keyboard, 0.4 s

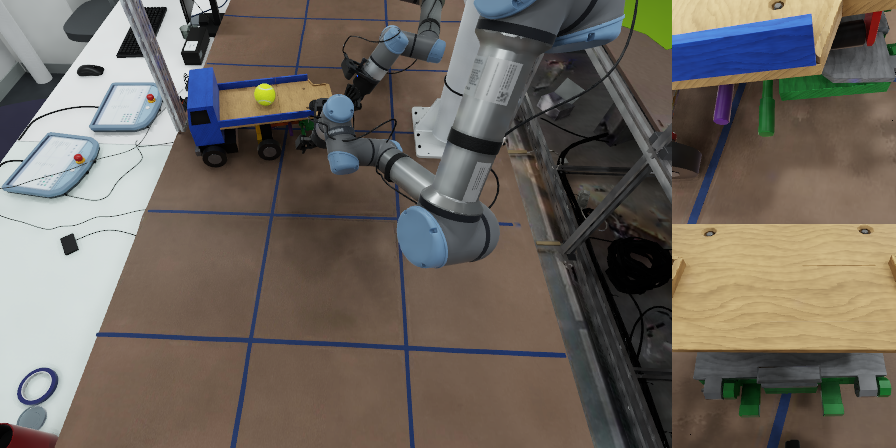R 22 928 1147, -55 83 -10, -18 0 98, 0. L -66 922 942, -24 88 40, 97 18 19, 87. Camera 998, 0 82 57, 100 0 0

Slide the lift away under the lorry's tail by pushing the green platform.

R> d10 r19 w2 z40 L> d3 r5 s13
